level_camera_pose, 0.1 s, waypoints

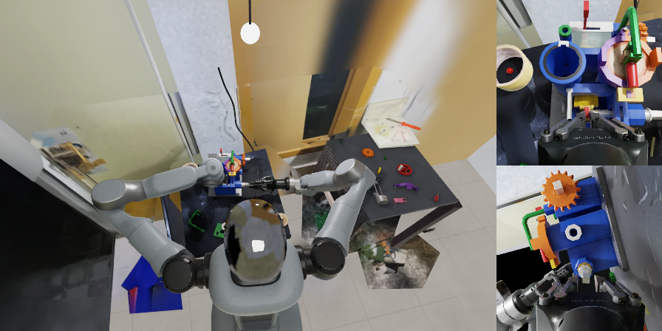R -10 1162 632, -100 0 -1, 1 96 -29, 26. L -157 1133 632, 2 93 36, 100 -3 2, 8. Camera 1247, -2 84 54, 100 2 0
R497790408400500499501596471026 L461783408502593536600497502008

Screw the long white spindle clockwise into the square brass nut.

R498790408400500500500600508032 L461783408502593536600497502000
